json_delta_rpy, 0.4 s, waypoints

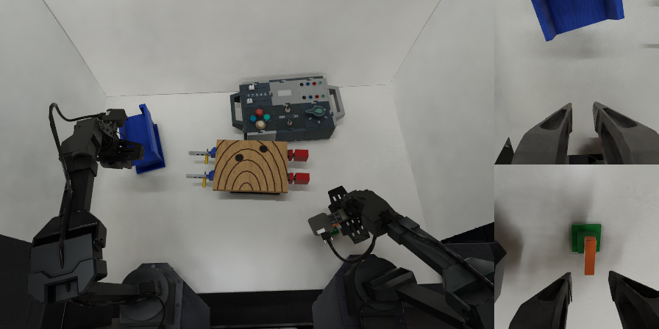R 172 -237 123, 0 0 -100, 94 34 0, 35. L 329 363 216, 0 0 -100, -8 -100 0, 18. Camera -20 32 1017, 39 -1 -92, -4 -100 -1

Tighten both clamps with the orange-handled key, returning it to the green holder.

{"right": {"position": {"x": 3.2, "y": 2.2, "z": -50.2}, "rotation": {"roll": 0.0, "pitch": 0.0, "yaw": -0.1}, "grip": 0.53}, "left": {"position": {"x": -0.1, "y": 0.0, "z": 0.0}, "rotation": {"roll": 0.0, "pitch": -0.1, "yaw": -0.1}}}
